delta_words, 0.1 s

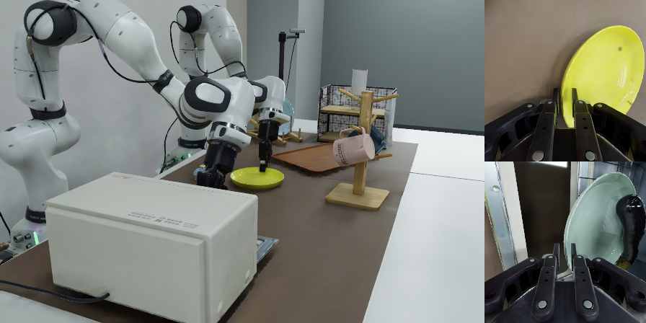R -90 441 1000, -27 81 -53, -33 -59 -74, 18. L 75 523 1574, -14 87 -47, -23 -49 -84, 19. Camera 537, 0 30 95, 100 0 0

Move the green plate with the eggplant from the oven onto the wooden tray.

R right 8 down 7 near 9 tipnear 2 ccw 1 tipright 1 close 8 L up 8 away 6 cw 1 close 1
